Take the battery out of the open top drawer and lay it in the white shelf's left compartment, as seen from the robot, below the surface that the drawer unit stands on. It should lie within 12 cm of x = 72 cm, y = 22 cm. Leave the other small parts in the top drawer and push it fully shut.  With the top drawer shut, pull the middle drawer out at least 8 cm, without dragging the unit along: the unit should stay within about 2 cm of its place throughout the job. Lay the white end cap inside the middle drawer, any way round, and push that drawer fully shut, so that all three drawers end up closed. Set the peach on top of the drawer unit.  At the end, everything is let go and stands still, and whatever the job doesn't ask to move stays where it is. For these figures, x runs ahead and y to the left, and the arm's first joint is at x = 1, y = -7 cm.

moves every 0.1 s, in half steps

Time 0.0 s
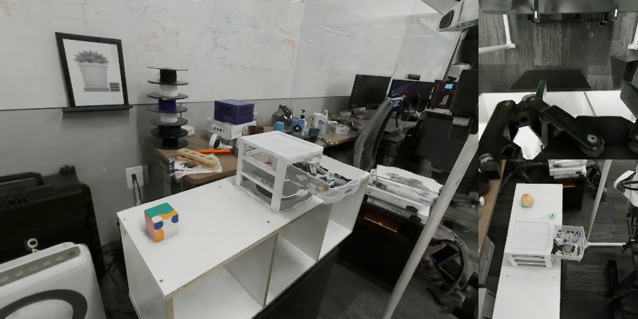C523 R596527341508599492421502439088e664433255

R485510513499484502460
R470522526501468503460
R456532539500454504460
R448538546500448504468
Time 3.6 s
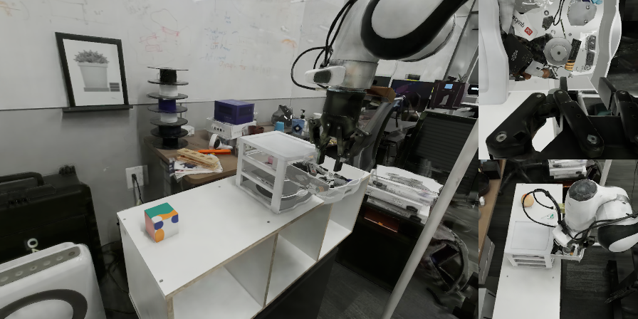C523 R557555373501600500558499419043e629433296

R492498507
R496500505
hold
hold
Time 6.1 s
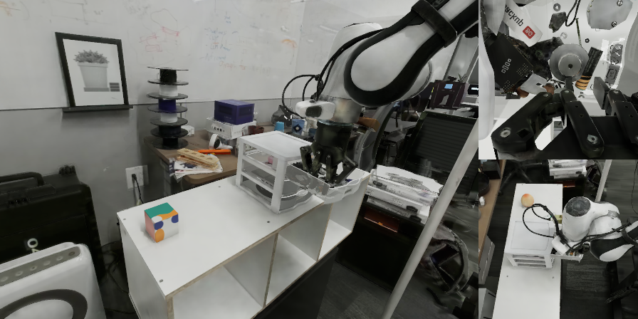C523 R556572374500600500563500422032e621438303

R510502493
R510500493
R509498495
R504496495
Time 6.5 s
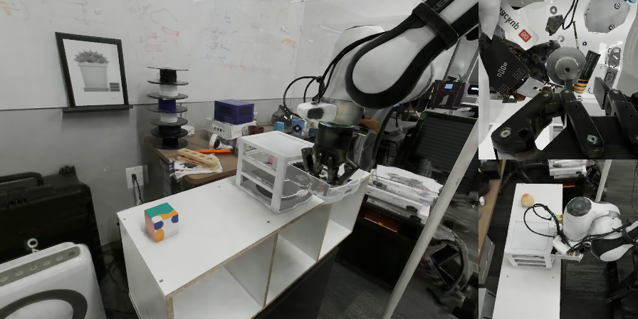C523 R557573374500600500563500422032e621438303

R502494496
R500494496
R500494496
R499496497
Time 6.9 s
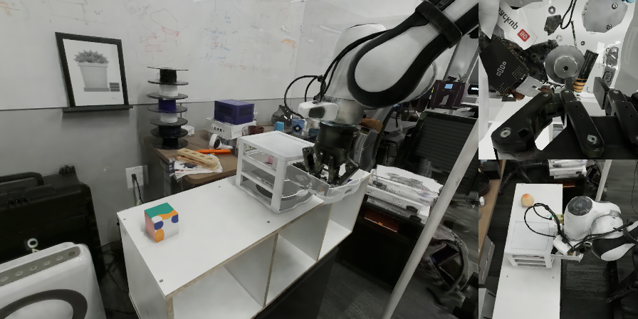C523 R557572374500600500563500422032e622437303

hold
hold
hold
hold
R500502500500500500469
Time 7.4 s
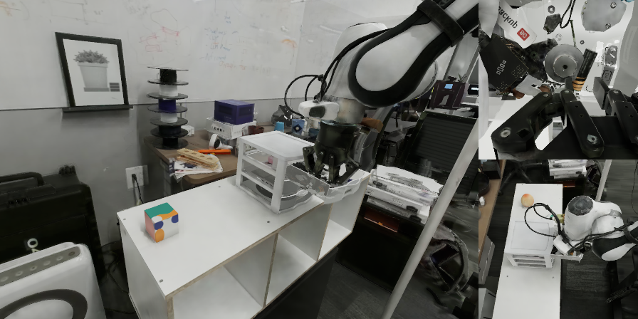C523 R557572374500600500563500422032e622437302

R500502500500500500469
R500502500500500500472
R500500500500500500482
R499500502500500500487
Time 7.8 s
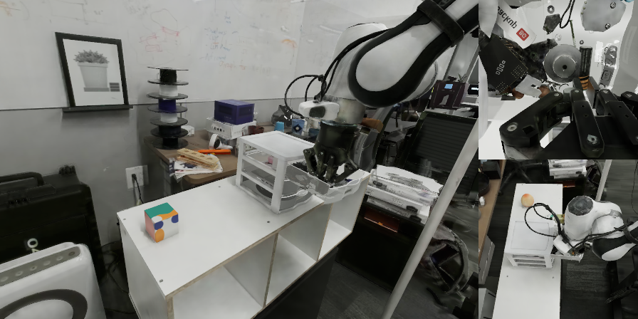C523 R558572374500600500563500422013e622437302

R499500502500500500487
R496476505500500500487
R494452508
R492412507
R495378506
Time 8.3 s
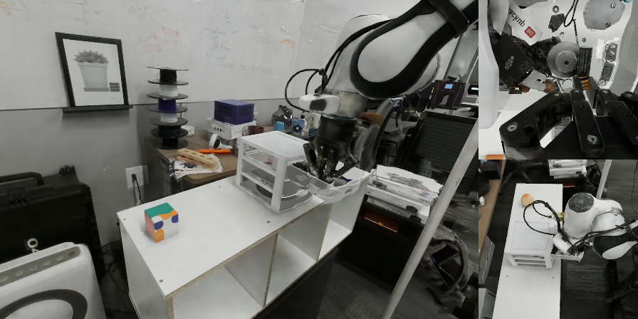C523 R556567374499600501563502422013e624436301

R482382483499512497490
R467398461499522497490
R464430450499528497490
R454464437499534497490
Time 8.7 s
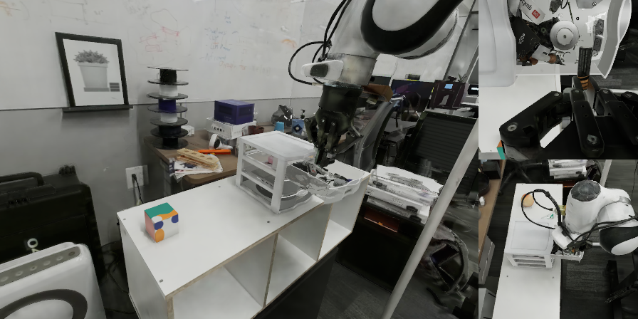C523 R551552370496600501556503417013e629433295

R450486431500540496490
R457500436500538496490
R457504432500540496490
R454504433502542496490
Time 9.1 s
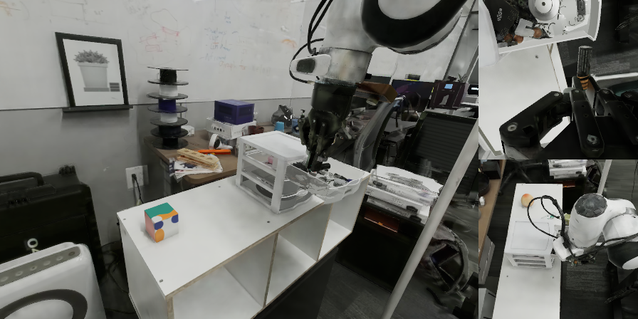C523 R543552360496600500540502408013e629432292

R458502443503538497490
R453506441504542500490
R448510441506544501490
R458510452506538501490
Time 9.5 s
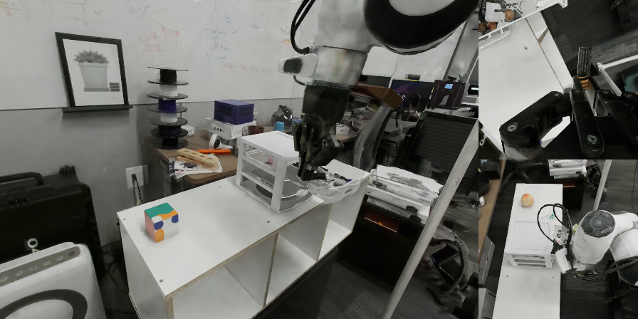C523 R536552350495600501521502402013e627432291

R455522449506540501490
R454534448507546503490
R463534461505538503490
R461550460505540503490
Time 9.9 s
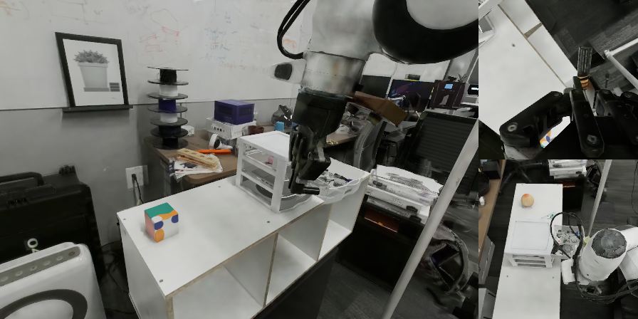C523 R531555343493600503504503400013e626433290

R460562462505542504490
R466558473505536503490
R469572472505536504490
R470580475505540504490
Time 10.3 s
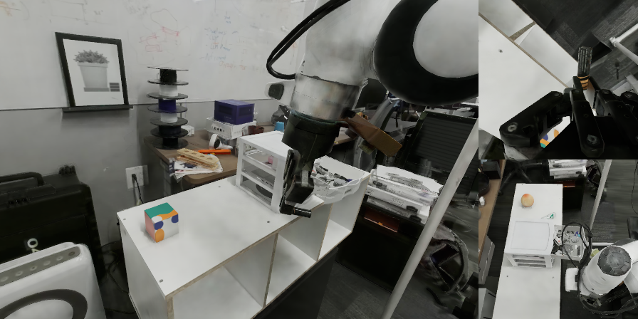C523 R526563337491599505484504401013e621434291

R473578477505538504490
R477588478505536504490
R479594484504536506490
R482602487506538507490
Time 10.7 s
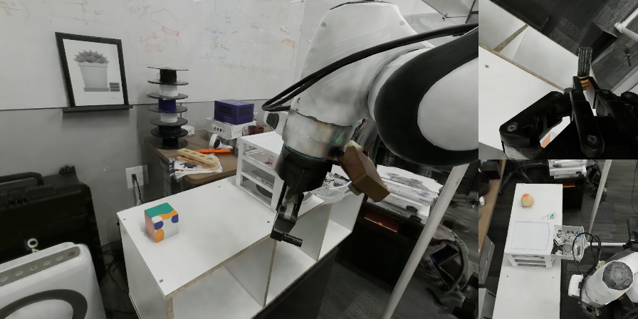C523 R523575333488599508466503406013e614438293

R485578493505528504490
R489582495505526504490
R490584498504526506490
R491596500504530506490
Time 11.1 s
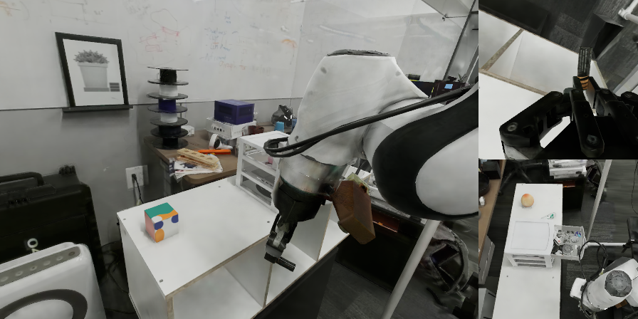C523 R522586332486598510454502411013e607442295

R494584499505524504490
R494590499505524504490
R493594501504524506490
R493600501506526507490
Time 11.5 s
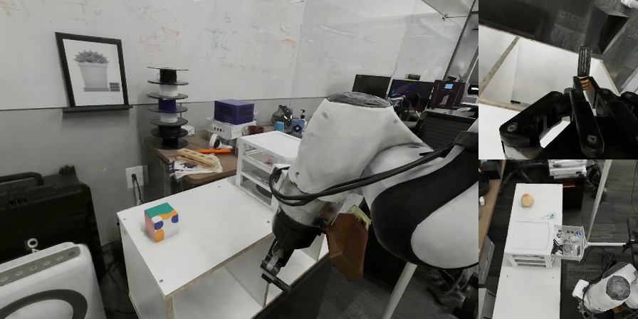C523 R522598331483598512443501418013e598448296

R494586504505522504490
R492590503505522504490
R488594503505524504490
R484602506506528507490
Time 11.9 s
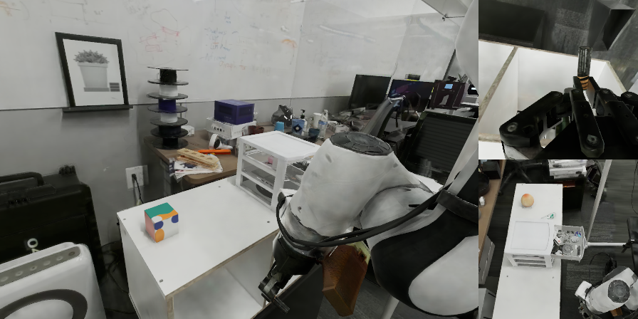C523 R523608330482597514436499424013e591454295

R484588506506522505490
R483594508506522507490
R480598510506524507490
R481606513505528509490
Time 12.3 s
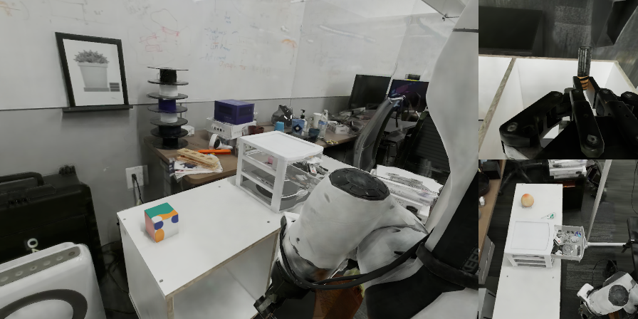C523 R523620330480597517427497432013e582464293

R481590513506522507490
R477594516507522508490
R474598519507522508490
R470604522508524510490
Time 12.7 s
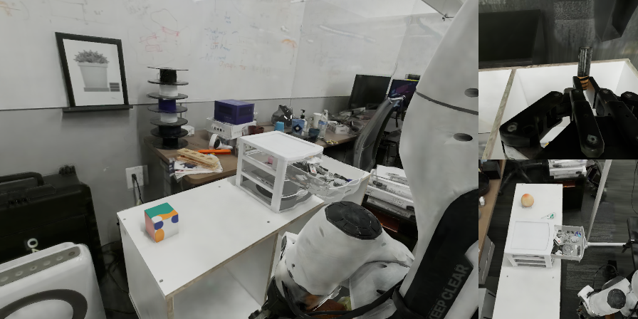C523 R523631331479596520420495441013e575475292

R471590520507520508490
R468592527509518509490
R462592535510518511490
R454596543511520514490
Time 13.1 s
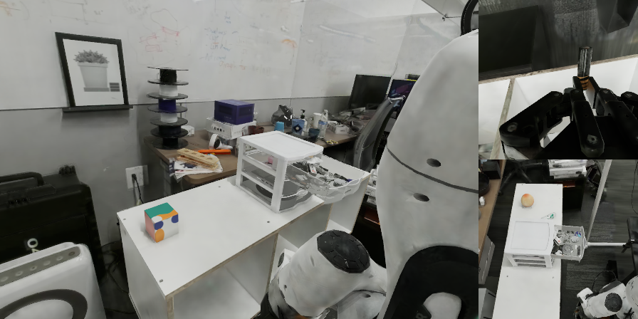C523 R520644334477594525414492450013e570489291

R459582536510514511490
R451578544512510512490
R443572553511508514490
R435570565513508515490
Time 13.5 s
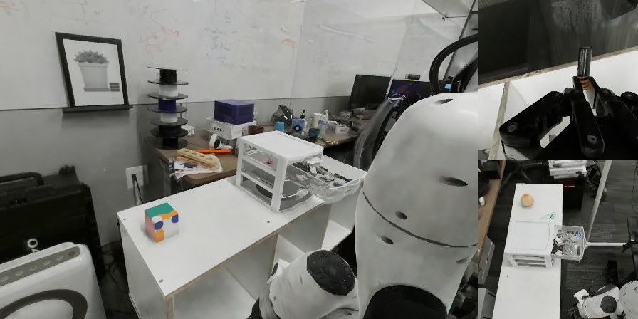C523 R516653340473592530411488456013e567502291

R443558553512506512490
R441554556512504512490
R435550560513502515490
R429548568515502516490
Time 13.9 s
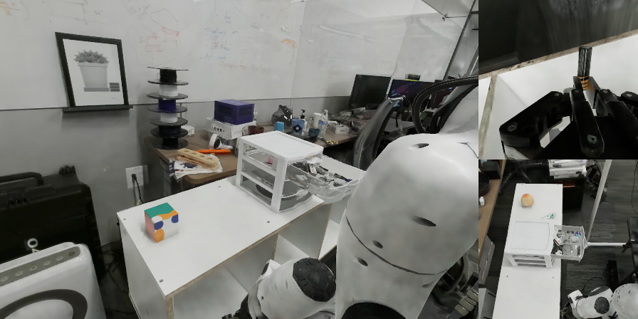C523 R509658349469588535410486458013e567512292

R438542557511500514490
R441544552512500512490
R446542546508500510490
R448540542508500510490
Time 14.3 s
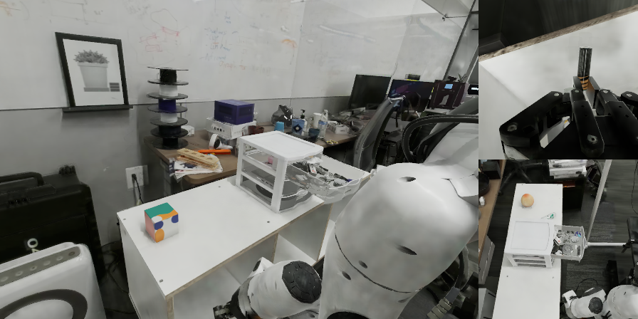C523 R503662357465585540411483458013e568522293

R451538535507498510490
R460534525506498507490
R465532519
R469530514
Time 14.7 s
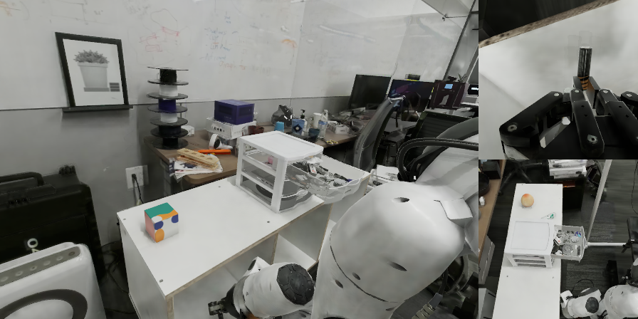C523 R499664362462582542411480458013e569528294

R471530511
R472530509
R474530508
R475530506
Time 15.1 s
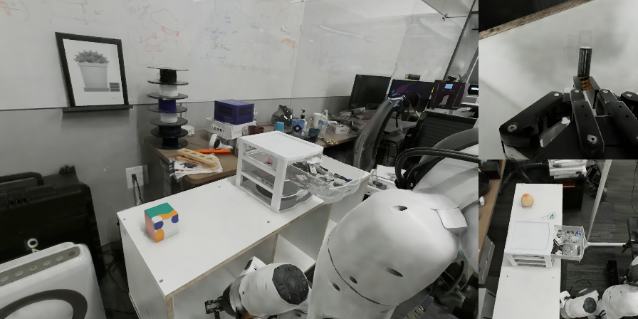C523 R497666364461582542412480458013e571532295

R479528503
R484526501
R488522497
R489520495
